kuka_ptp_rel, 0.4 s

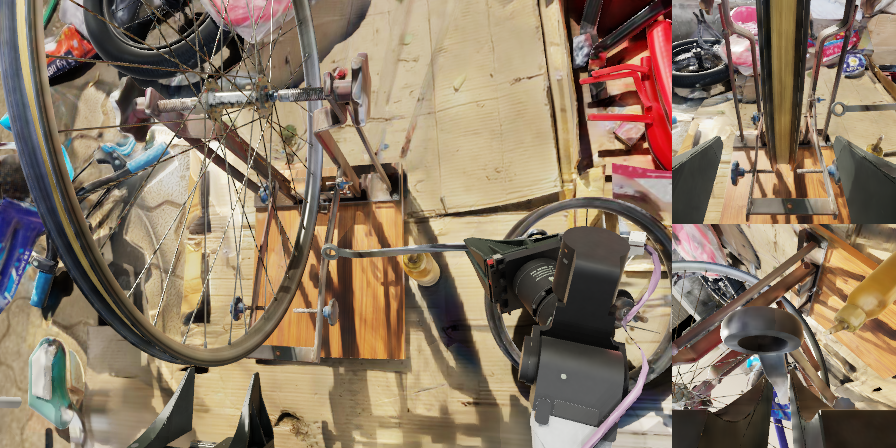R joints -10 95 98 -53 -29 78, 422 -188 264, 64 38 -67, -71 -6 -71, 12. L joints -60 43 48 13 -59 16, 240 108 365, 99 -1 16, -1 -100 0, 84. Camera 304 -209 958, 20 29 -94, 5 -96 -28

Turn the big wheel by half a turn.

R: GRIP(0.0)
L: PTP_REL {A1 5.64, A2 0.75, A3 -8.70, A4 7.17, A5 5.41, A6 -2.73}
L: GRIP(85.0)
